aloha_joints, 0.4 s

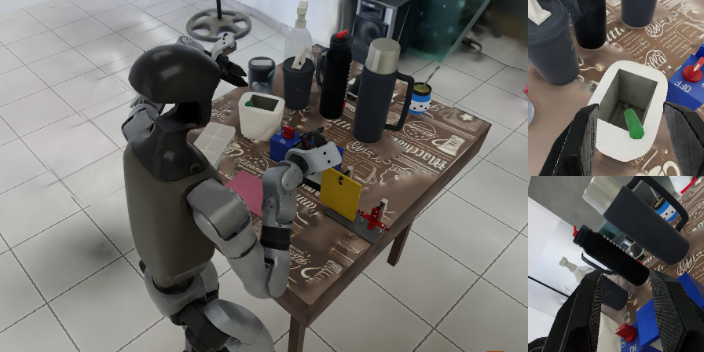R joints -21 -19 17 -43 79 8 -49, 325 -58 227, 96 29 -1, 16 -56 -81, 29. L joints -39 64 17 8 -14 58 -70, 352 276 194, 71 -45 -54, -53 -85 1, 44. Camera -240 -574 864, 43 56 -71, 79 -61 0
[-0.681, 1.115, 0.290, 0.135, -0.236, 1.004, -1.223, 0.53, -0.370, -0.334, 0.292, -0.757, 1.385, 0.139, -0.851, 0.35]

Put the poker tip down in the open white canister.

[-0.695, 1.123, 0.284, 0.150, -0.239, 1.003, -1.236, 0.55, -0.370, -0.334, 0.292, -0.757, 1.385, 0.139, -0.851, 0.36]
